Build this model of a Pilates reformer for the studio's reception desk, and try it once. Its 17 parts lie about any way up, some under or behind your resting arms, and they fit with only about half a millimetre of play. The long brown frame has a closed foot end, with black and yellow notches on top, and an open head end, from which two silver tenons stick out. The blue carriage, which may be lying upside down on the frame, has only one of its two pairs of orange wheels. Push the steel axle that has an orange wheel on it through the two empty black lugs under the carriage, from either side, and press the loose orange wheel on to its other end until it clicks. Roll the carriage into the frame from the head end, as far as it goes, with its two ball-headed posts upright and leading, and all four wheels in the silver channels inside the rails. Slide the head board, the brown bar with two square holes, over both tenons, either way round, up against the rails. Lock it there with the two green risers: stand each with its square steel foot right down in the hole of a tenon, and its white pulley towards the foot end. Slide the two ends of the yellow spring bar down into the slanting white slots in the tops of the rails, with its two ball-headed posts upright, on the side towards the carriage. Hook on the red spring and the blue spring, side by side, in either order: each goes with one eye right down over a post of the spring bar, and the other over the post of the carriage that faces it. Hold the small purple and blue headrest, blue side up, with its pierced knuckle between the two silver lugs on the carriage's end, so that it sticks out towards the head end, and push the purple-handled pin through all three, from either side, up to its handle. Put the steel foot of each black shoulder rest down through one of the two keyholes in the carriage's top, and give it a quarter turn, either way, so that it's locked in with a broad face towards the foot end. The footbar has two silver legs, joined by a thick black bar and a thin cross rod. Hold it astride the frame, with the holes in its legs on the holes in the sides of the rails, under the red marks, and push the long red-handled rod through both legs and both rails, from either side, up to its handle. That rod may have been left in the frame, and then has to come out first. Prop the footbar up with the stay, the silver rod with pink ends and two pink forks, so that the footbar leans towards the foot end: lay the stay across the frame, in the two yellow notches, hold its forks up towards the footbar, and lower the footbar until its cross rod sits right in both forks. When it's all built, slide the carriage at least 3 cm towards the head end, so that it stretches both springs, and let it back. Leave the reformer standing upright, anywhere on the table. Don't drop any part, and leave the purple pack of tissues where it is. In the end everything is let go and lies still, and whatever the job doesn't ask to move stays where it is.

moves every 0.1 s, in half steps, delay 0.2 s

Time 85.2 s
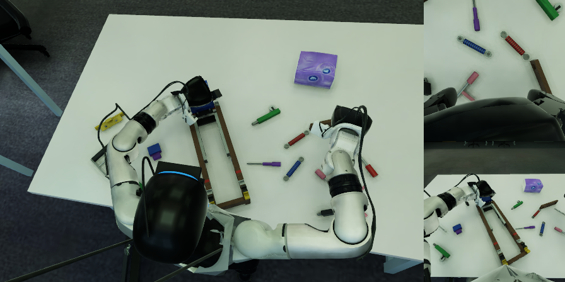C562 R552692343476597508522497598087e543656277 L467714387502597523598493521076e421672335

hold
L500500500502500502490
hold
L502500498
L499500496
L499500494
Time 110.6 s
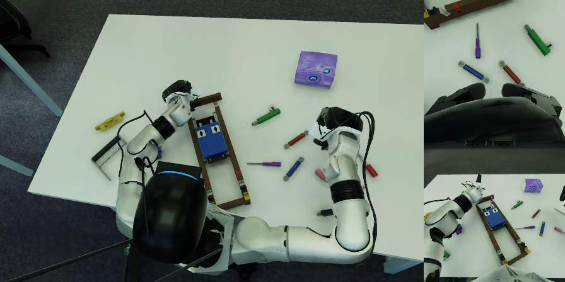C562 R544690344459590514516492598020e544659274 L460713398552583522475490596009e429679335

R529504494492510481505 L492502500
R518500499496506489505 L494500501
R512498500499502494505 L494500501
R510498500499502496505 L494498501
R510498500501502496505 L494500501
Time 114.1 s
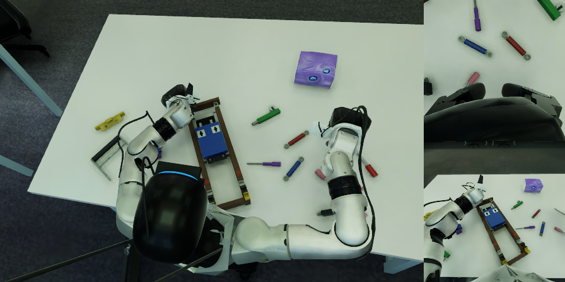C562 R551692343476597507521498598021e544659277 L459715395549585521472493596009e429680335

R500500500500500500505 L501500494
R500500500500500500505 L502500491
R500500500500500500505 L502500491
R500500500500500500505 L504500489
R500500500500500500505 L502500489
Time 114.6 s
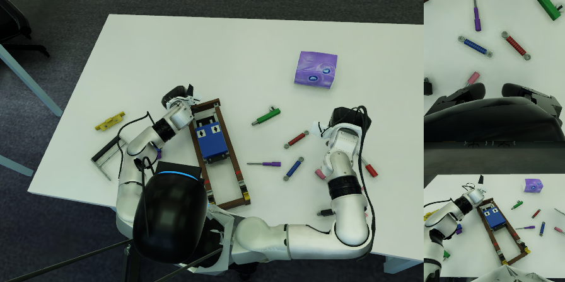C562 R551692343476597507521498598021e544659277 L459715394549585521472493596009e428680335

R500500500500500500505 L504500487
R500500500500500500505 L504500487
R500500500500500500505 L504500487
R500500500500500500505 L505500485
R500500500500500500505 L506500487
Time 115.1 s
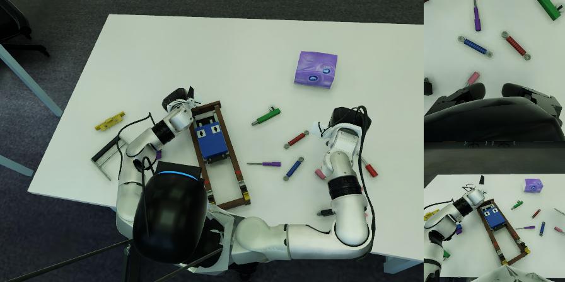C562 R551692343476597507521498598021e544659277 L459715391549585521472492596009e427681334

R500500500500500500505 L506500487e494494501
R500500500500500500505 L502500491e494490501
R500500500500500500505 L502502491
R500500500500500500505 L501500496
R500500500500500500505
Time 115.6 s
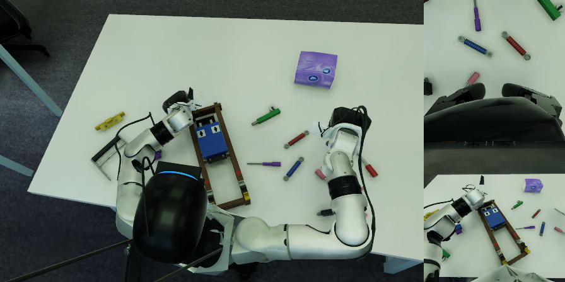C562 R551692343476597507521498598021e544659277 L460715389549585521472493596009e426681334

R500500500500500500505
R500500500500500500505
R500500500500500500505 L500500500
R500500500500500500505
R500500500500500500505
R500500500500500500505
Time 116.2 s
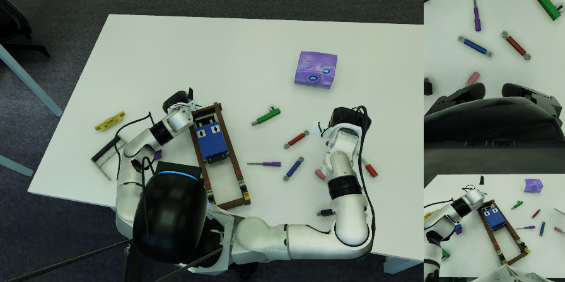C562 R551692343476597507521498598021e544659277 L460715389549585521472492596009e426681334

R500500500500500500505
R500500500500500500505 L500500500500500500520
R500500500500500500505 L500500500500500500520
R500500500500500500505 L500500500502500500514
R500500500500500500505 L500500502502500500510
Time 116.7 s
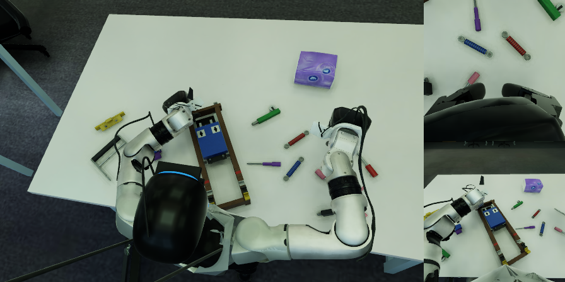C562 R551692343476597507521498598021e544659277 L460715389549585520472493596013e426681334

R500500500500500500505 L502500500502500500508
R500500500500500500505 L502502500500500500507
R500500500500500500505 L500502500500500500506
R500500500500500500505 L500502498500500500506
R500500500500500500505 L500502498500500500506
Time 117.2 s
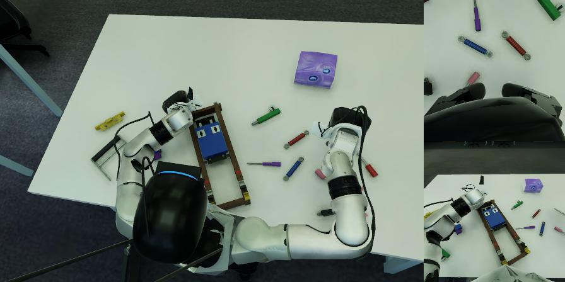C562 R551692343476597507521498598021e544659277 L460714389549585522472492596017e426681334

R500500500500500500505 L502502498500500500506
R500500500500500500505 L502502498498500500506
R500500500500500500505 L502502500498500500506
R500500500500500500505 L500478500498500500506
R500500500500500500505 L498452500500500500506
R500500500500500500505 L450452524511490494511
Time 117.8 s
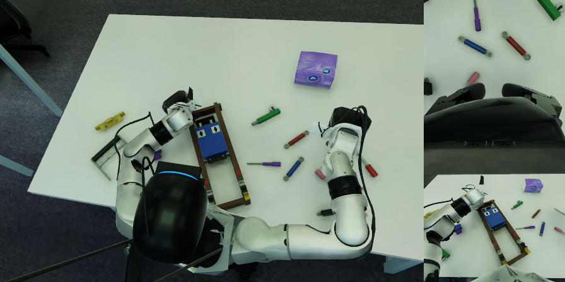C562 R551692343476597507521498598021e544659277 L460714389549585521472493596017e424681334

R500500500500500500505 L402466550522480490510
R500500500500500500505 L364480557529474492509
R500500500500500500505 L363482549533478500507
R500500500500500500505 L359482529529480511506
R500500500500500500505 L353476518526480519505
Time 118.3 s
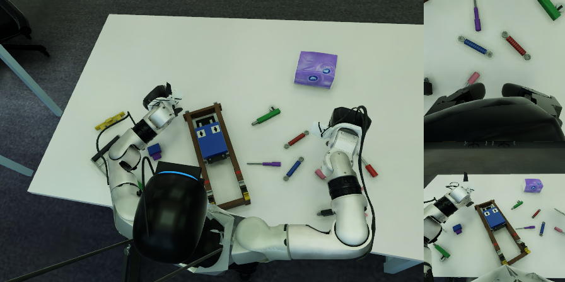C562 R551692343476597507521498598021e544659277 L438709396547581536459484590022e414678331

R500500500500500500505 L358472501522484528505
R500500500500500500505 L351470490517482535505
R500500500500500500505 L356472473510484541505
R500500500500500500505 L352468463505482546505
R500500500500500500505 L378470458500484545505
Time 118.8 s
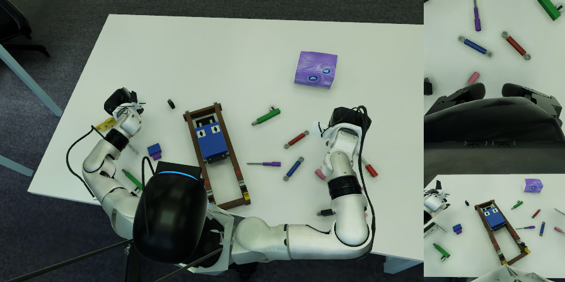C562 R551692343476597507521498598021e544659277 L408707395527583550452467581023e401677323

R500500500500500500505 L394468459498484541505
R500500500500500500505 L425476468498488531505
R500500500500500500505 L441478477499490525505
R500500500500500500505 L465486488501494514500
R500500500500500500505 L478490494502496508500
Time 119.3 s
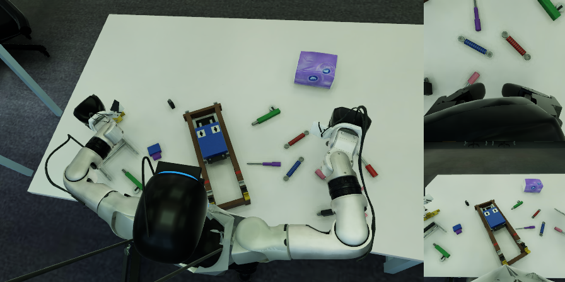C562 R551692343476597507521498598021e544659277 L385703387498587549454456577023e394672316

R500500500500500500505 L485490499503496506500
R500500500500500500505 L485488499503496506500
R500500500500500500505 L485488499503498506500
R500500500500500500505 L488488500505498503500
R500500500500500500505 L490490500
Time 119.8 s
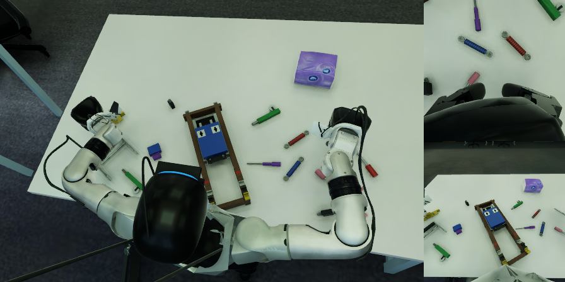C562 R551692343476597507521498598021e544659277 L384703386495588548455455577024e394671316

R500500500500500500505 L494494501
R500500500500500500505 L496496501
R500500500500500500505 L496498501
R500500500500500500505
R500500500500500500505
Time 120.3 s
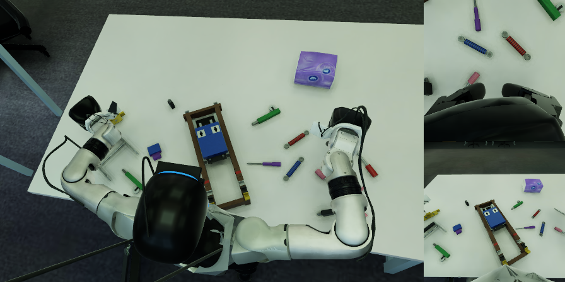C562 R551692343476597507521498598021e544659277 L383702386494587549455454576024e394671315

R500500500500500500505
R500500500500500500505
R500500500500500500505 L500510502
R500500500500500500505 L499518504
R500500500500500500505 L500536510
R500500500500500500505 L500548512
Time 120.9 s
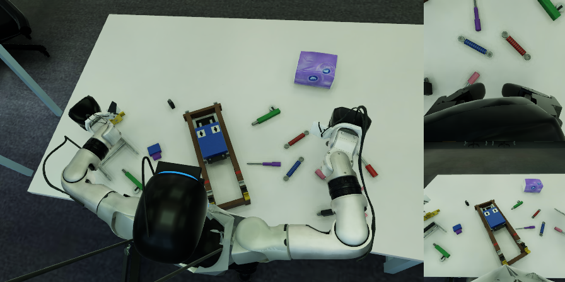C562 R551692343476597507521498598021e544659277 L382703387494587549454453576024e394672316

R500500500500500500505 L502536510
R500500500500500500505 L498528511
R500500500500500500505 L498528511
R500500500500500500505 L500536510498500502500
R500500500500500500505 L499524506
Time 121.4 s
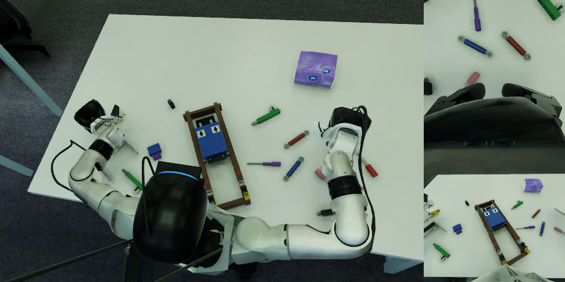C562 R551692343476597507521498598021e544659277 L382710389494587550454454576024e396676317

R500500500500500500505 L499520504
R500500500500500500505 L499518504
R500500500500500500505 L501520504
R500500500500500500505 L501518504
R500500500500500500505 L500516502
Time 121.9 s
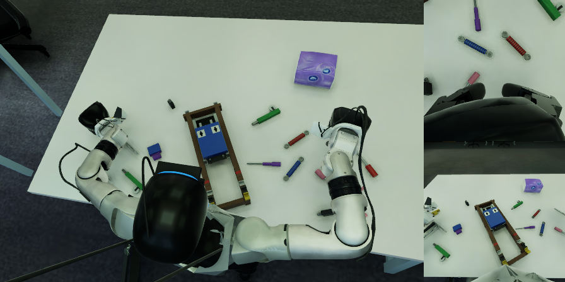C562 R551692343476597507521498598021e544659277 L382716390493587549454453575024e398680319

R500500500500500500505 L500514502
R500500500500500500505 L500516502
R500500500500500500505 L502512502
R500500500500500500505 L500508500
R500500500500500500505 L502504500498500500475
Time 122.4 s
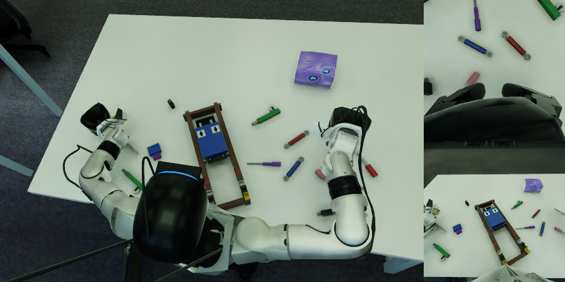C562 R551692343476597507521498598021e544659277 L382718391493587550454453575024e399681320

R500500500500500500505 L502504500498500500475
R500500500500500500505 L504504499498502500484
R500500500500500500505 L504504501498502500495
R500500500500500500505 L504504501498502500495
R500500500500500500505 L502504500498500500495
